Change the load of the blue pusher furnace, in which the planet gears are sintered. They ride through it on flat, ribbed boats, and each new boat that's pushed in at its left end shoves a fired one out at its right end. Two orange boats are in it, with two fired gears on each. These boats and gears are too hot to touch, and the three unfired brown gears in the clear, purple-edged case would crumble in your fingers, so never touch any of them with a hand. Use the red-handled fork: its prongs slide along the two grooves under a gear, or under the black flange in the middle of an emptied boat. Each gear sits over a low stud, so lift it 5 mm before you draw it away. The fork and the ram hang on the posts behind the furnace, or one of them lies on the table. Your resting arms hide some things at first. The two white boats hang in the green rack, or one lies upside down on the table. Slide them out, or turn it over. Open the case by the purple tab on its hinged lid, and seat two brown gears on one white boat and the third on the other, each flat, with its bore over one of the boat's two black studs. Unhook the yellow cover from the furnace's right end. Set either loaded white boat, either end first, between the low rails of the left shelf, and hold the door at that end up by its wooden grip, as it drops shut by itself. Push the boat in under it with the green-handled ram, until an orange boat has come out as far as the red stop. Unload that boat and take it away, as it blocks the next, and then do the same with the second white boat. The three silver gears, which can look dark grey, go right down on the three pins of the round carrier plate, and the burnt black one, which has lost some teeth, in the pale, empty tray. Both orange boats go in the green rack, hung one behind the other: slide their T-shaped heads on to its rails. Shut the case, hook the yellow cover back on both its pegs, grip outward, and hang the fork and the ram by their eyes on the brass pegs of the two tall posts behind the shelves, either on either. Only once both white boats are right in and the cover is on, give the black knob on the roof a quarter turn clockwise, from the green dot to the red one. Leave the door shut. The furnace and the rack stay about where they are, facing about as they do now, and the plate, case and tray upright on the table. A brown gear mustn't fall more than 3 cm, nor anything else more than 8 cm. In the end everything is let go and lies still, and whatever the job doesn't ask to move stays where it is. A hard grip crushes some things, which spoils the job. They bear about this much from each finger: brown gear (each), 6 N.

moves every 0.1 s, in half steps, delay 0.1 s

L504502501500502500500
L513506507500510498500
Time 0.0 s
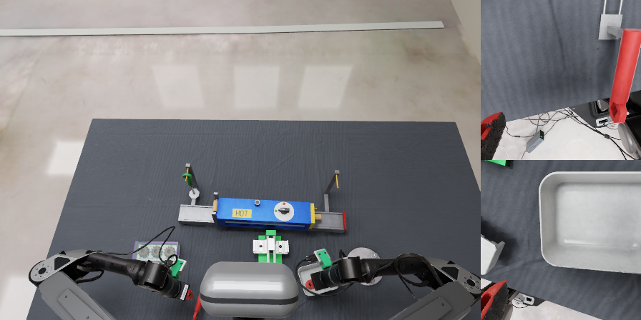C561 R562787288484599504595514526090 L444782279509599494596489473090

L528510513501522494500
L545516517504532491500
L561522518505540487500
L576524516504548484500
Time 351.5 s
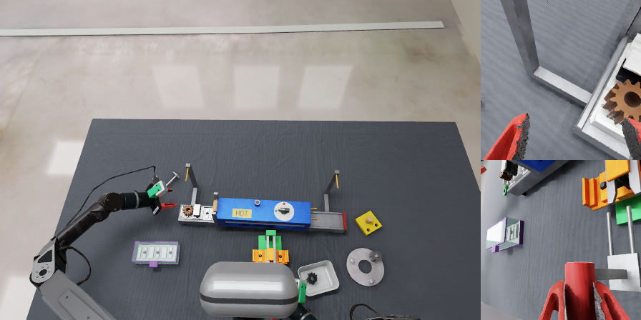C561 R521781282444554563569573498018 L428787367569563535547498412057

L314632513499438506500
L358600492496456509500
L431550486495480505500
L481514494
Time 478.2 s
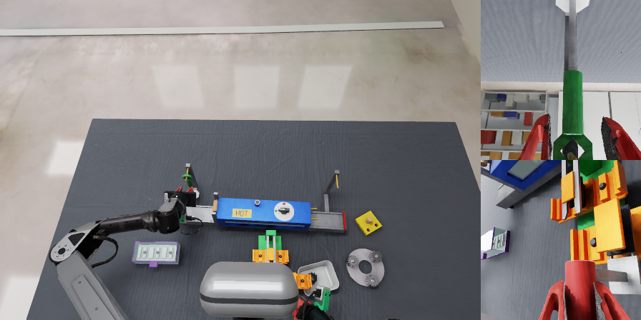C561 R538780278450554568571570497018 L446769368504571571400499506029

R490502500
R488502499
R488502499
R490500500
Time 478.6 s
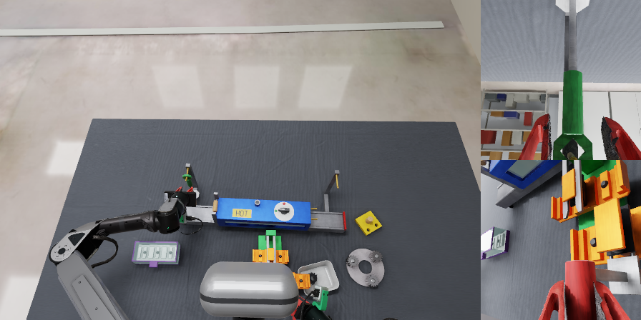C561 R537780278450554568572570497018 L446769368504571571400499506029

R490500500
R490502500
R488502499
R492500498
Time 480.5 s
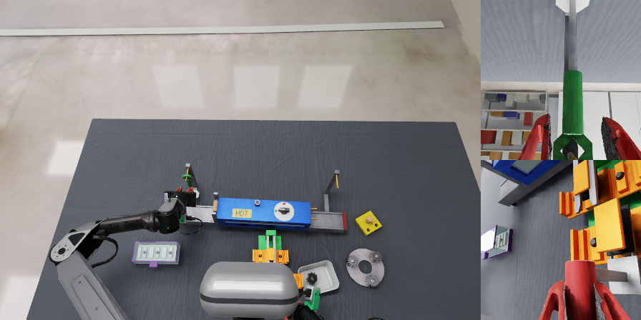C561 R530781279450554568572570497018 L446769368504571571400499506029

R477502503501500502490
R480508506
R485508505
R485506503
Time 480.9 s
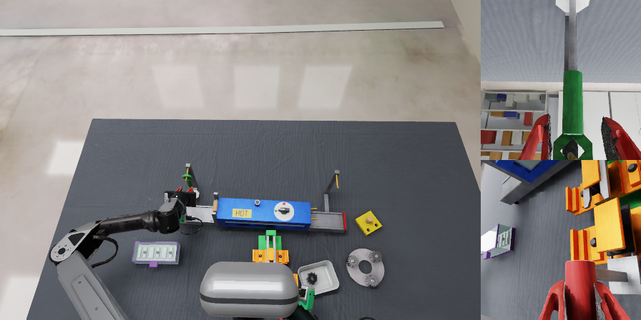C561 R526781279450553568571571497018 L446769368504571571400499506029

R483508502
R483508502
R487504501
R491506502
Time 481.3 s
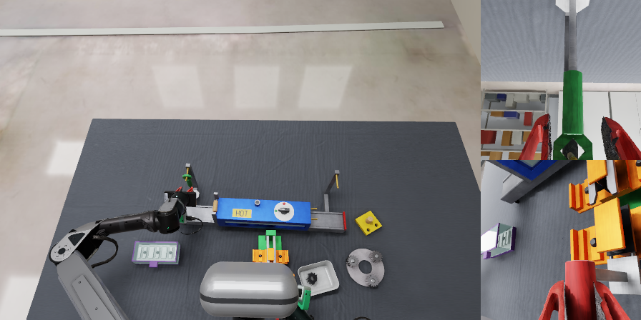C561 R524782279450553568571571497018 L446769368504571571400499506029

R491510504
R491510504
R491506504
R489506502
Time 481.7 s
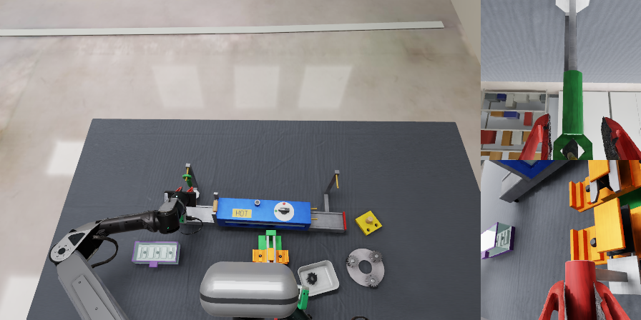C561 R522784280450553568571570498018 L446769368504571571400499506029

R491508502
R493508503
R495506505
R493504504
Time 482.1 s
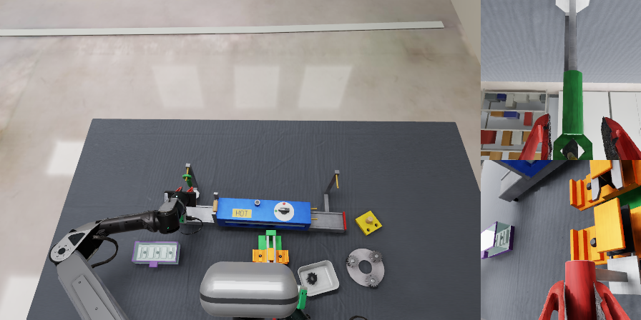C561 R522785280450553568571570498018 L446769368504571571400499506029

R494504507
R494506507
R496506507
R498504508
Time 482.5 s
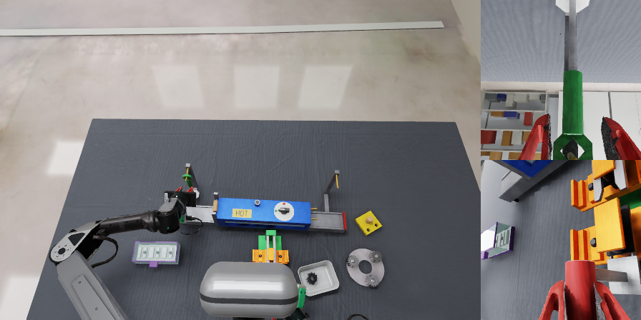C561 R521785281450553568571570498018 L446769368504571571400499506029

R498504508
R500504508
R500504508
R502504509
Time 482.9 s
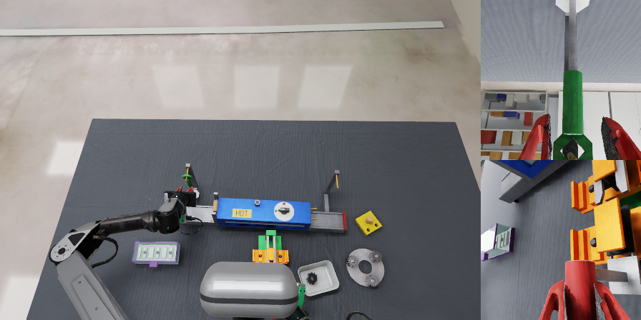C561 R521785282450553568571571498018 L446769368504571571400499506029

R503504507
R501504502
R502504500
R502504500
hold
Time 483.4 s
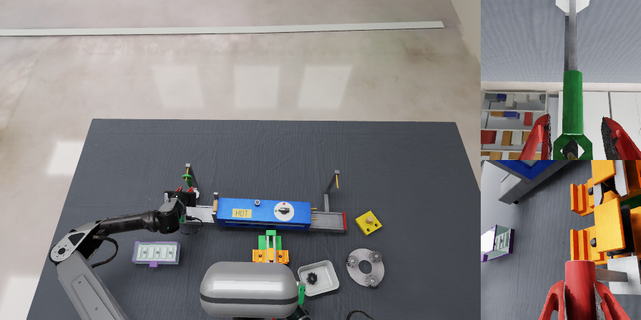C561 R521786283450553569571570498018 L446769368504571571400499506029

hold
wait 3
R497498503
R495496505
R498496510
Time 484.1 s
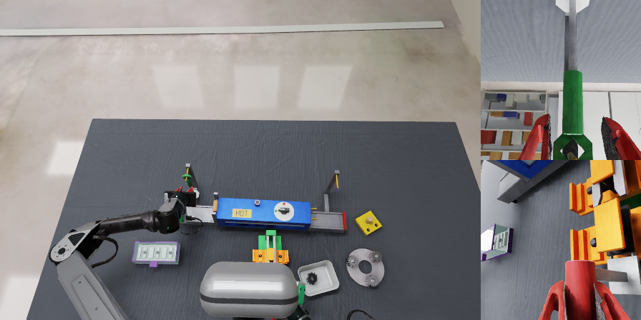C561 R521786283450553568571570498018 L446769368504571571400499506029

R499498512
R503500515
R503500515
R501500513
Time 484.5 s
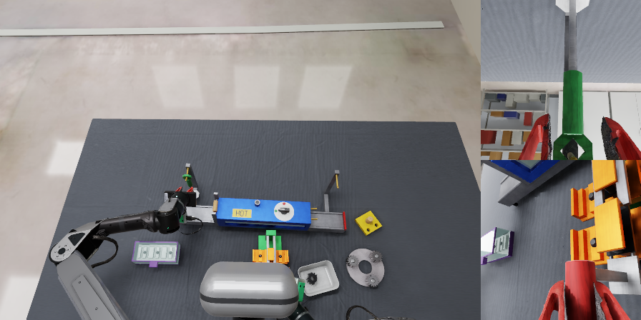C561 R521786286450553568571570498018 L446769368504571571400499506029

R501500513
R502500517
R503500521
R503500523
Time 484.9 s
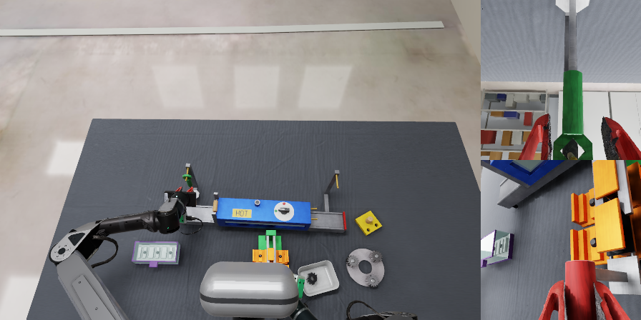C561 R521786288449553568571571498018 L446769368504571571400499506029

R503500521
R503498523
R503498523
R503498523
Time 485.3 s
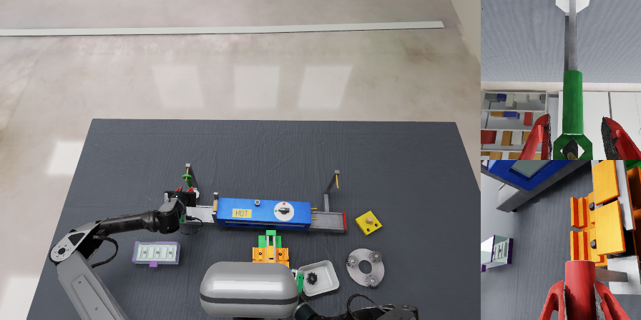C561 R521786292449553568571571497018 L446769368504571571400499506029

R503498523
R502498517
R503498515
R503498515
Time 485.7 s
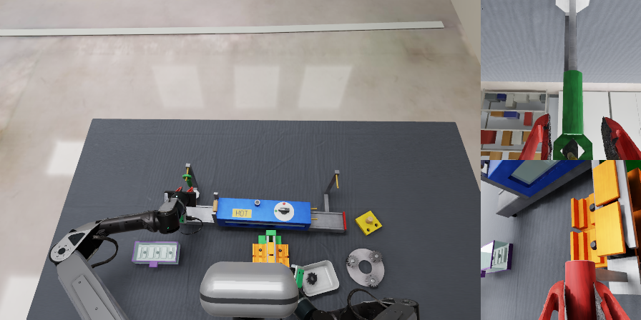C561 R521786295449553568571571497018 L446769368504571571400499506029

R504498517
R504498517
R503500513
R503500513
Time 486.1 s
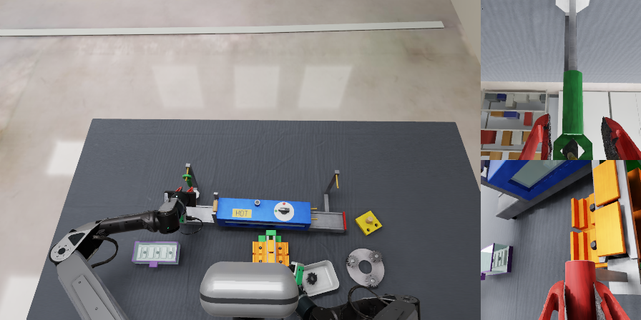C561 R521786297449553568571571498018 L446769368504571571400499506029

R504500511
R502500509
R503500507
R503502505
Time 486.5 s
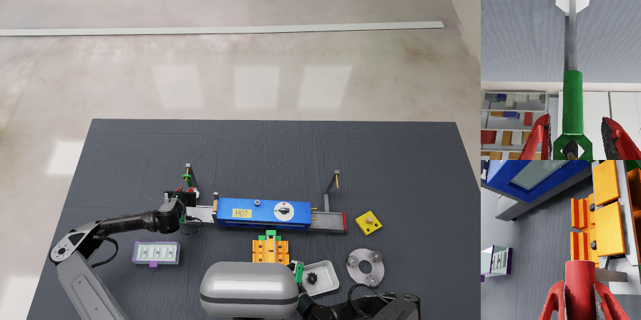C561 R521786298449553568571571498018 L446769368504571571400499506029

R503504503
R503506503
R504508501
R502508500
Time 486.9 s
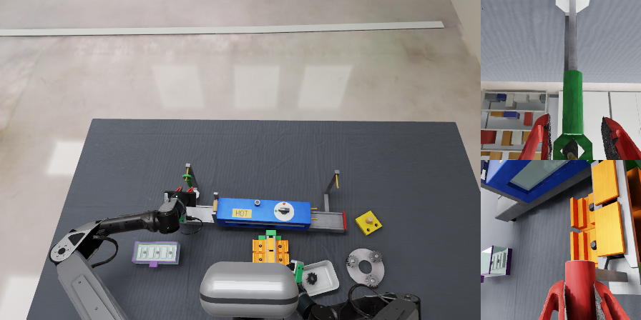C561 R521786298449553568571571498018 L446769368504571571400499506029

R502508500
R504510501
R504512501
R502514499
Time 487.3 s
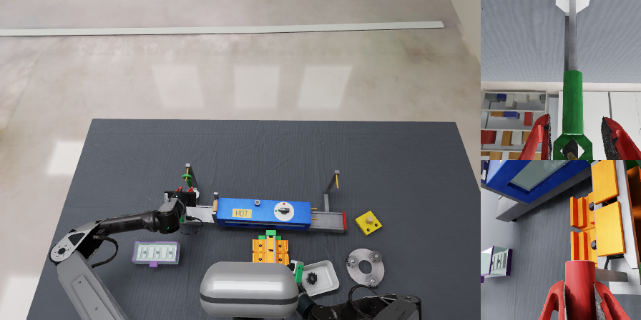C561 R521787299449552569570571499018 L446769368504571571400499506029

R503510497
R503510495
R502508492
R503510495
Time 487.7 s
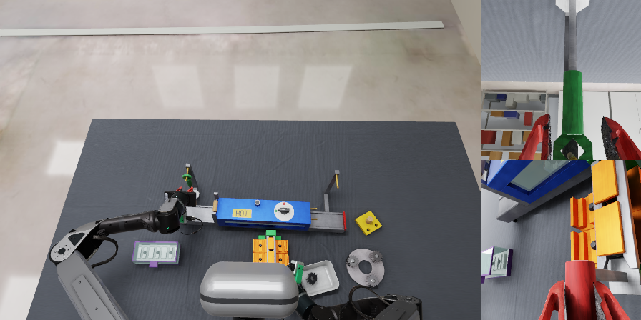C561 R521787299449551569570571499018 L446769368504571571400499506029

R501508494
R503510495
R503508495
R503508497
R503508497
R501506496
R501506496
R500504498
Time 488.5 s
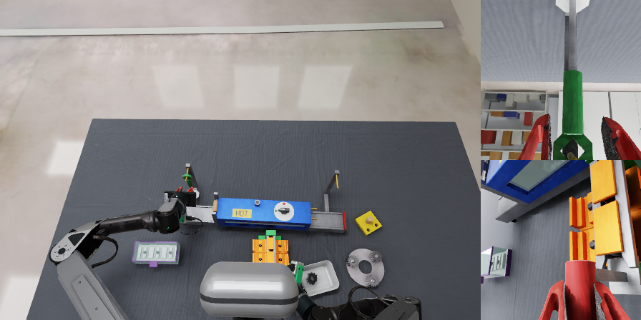C561 R521787298449552569570571499018 L446769368504571571400499506029

hold
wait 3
R500502498
R501504494
R503504495498500501490
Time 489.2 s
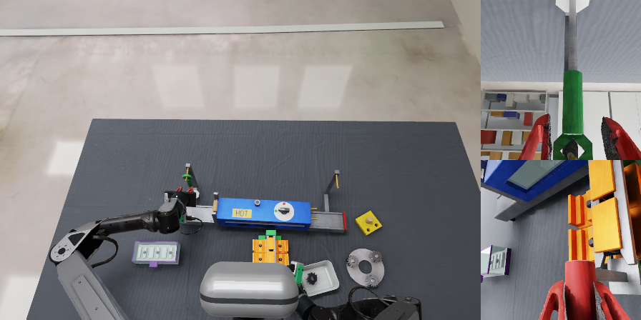C561 R521788298449552569570571498018 L446769368504571571400499506029

R503504495
R501500494
R501498494
R500498490
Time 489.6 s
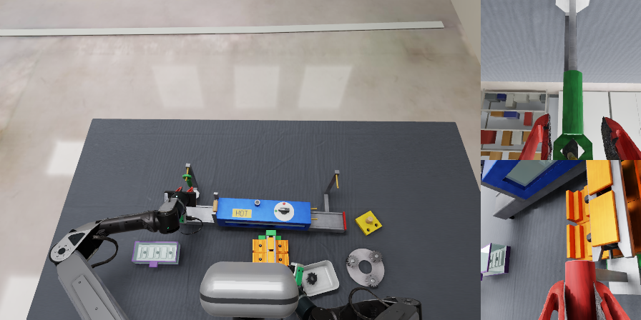C561 R521788297449553568570571497018 L446769368504571571400499506029

R500498490
R499498487
R500498490
R501498488
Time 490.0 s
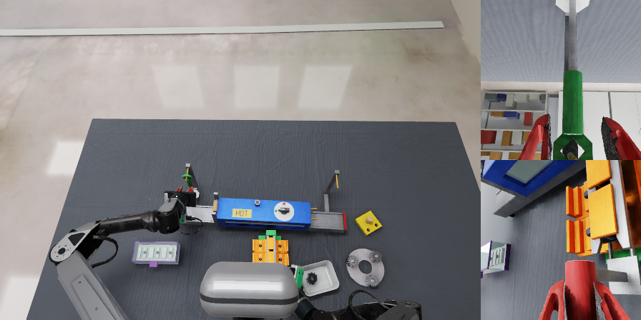C561 R521788295449553568570571497018 L446769368504571571400499506029

R500498490
R501498488
R500498490
R501498488
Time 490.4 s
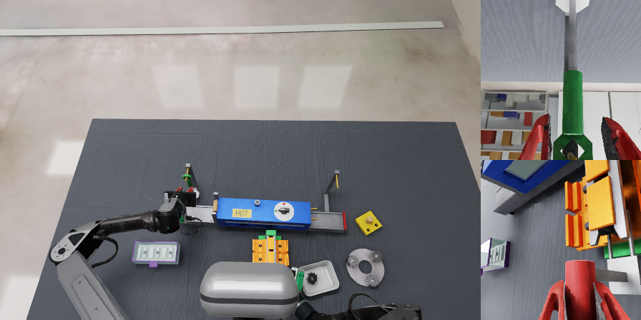C561 R521788293449553568570571497018 L446769368504571571400499506029

R500496490
R499496487
R498496489
R497498487
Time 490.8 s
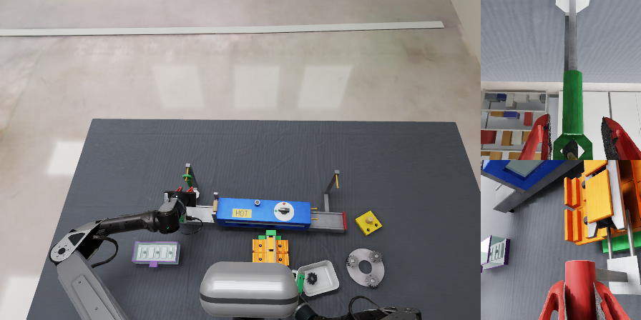C561 R521788291449553568570571497018 L446769368504571571400499506029

R498496489
R498496489
R498496489501498502490
R497496487
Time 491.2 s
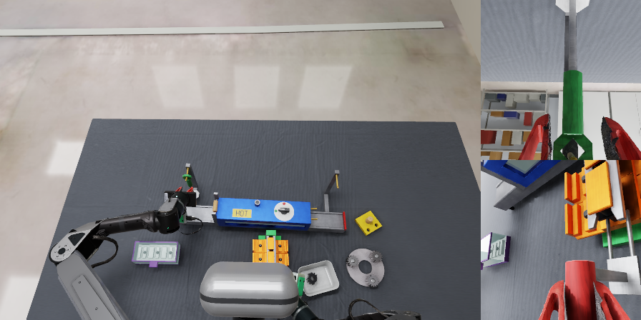C561 R521788289449553568570571497018 L446769368504571571400499506029

R499498487
R500498484
R499496479
R498496483
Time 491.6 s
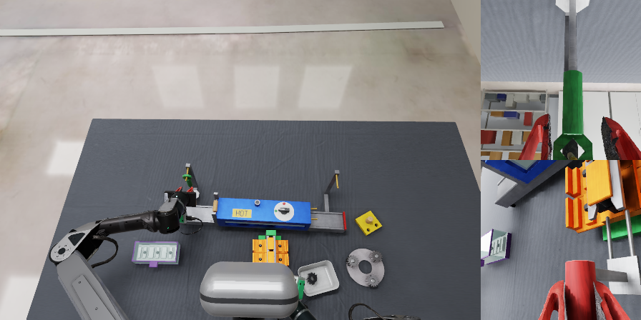C561 R521788286449552568570571498018 L446769368504571571400499506029

R499496485
R499496485
R498498483
R499490485
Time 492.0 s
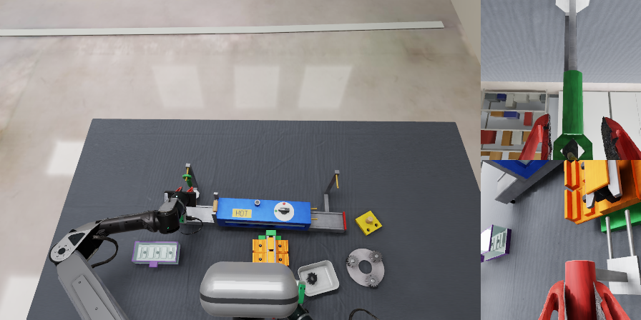C561 R521789283449553568570571498018 L446769368504571571400499506029

R499478487
R497472493
R496472499
R498472501
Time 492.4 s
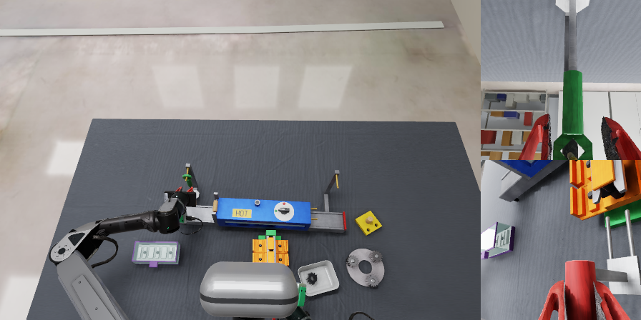C561 R521785281449553568570571498018 L446769368504571571400499506029

R497472503
R497480503
R496490501
R498496500
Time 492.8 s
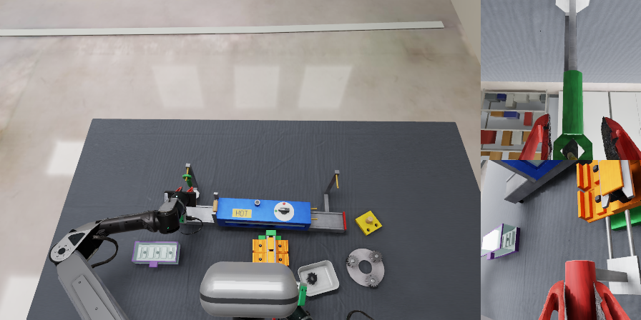C561 R521782282449553568570571498018 L446769368504571571400499506029

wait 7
R512498503498506501490
R523494505495510505490
R528494504494512507490
R534496506495512505490
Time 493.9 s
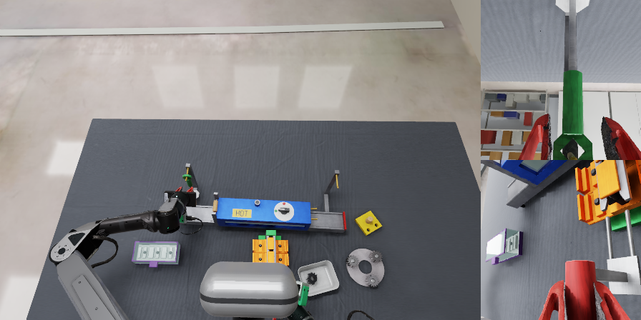C561 R523780282450552569567574493018 L446769368504571571400499506029

R534496506493512504490
R530496505493510504490
R528496504495510505490
R532496505495512505490
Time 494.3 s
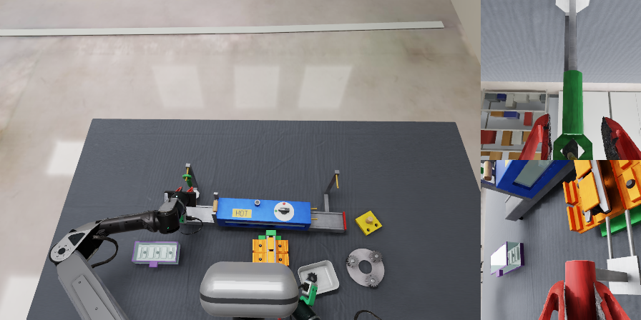C561 R529779283453553570562577483018 L446769368504571571400499506029

R530498505493512504490
R530496505493512504490
R532496505492512506490
R528496504495510505490
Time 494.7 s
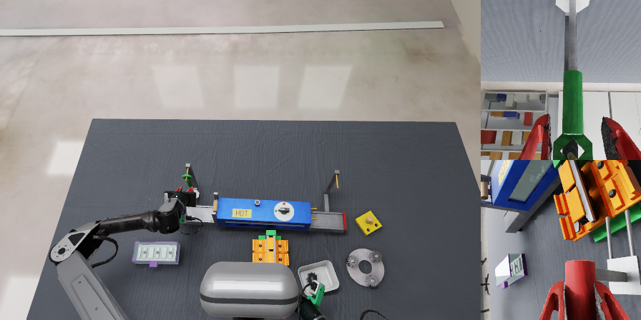C561 R533778284456555571557579475018 L446769368504571571400499506029

R530498505495508503490
R530494505493510504490
R530494505495510503490
R528494504495512505490
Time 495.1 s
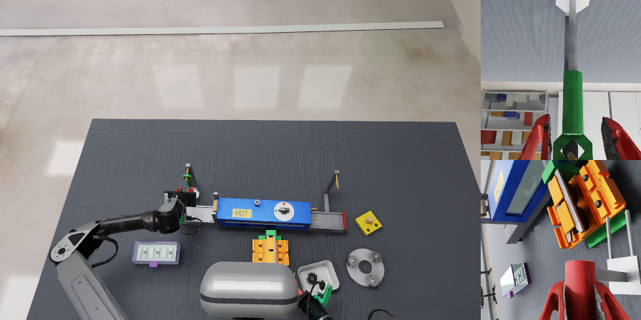C561 R539777285459556572551580467018 L446769368504571571400499506029

R532494505492512506490
R528494504495510505490
R528496511495510503490
R525498514492512506490
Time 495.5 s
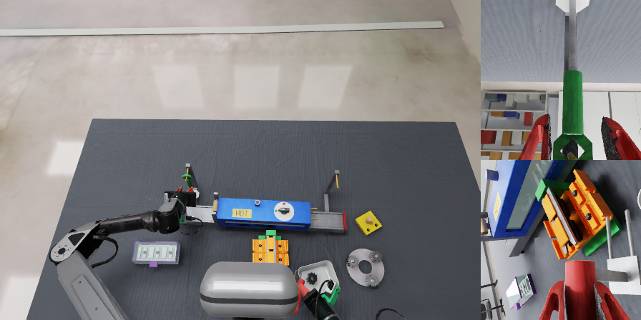C561 R544776285462558572543580459018 L446769368504571571400499506029

R525496518495510503490
R527496518497510503490
R527494518494512507490
R525498516495510503490
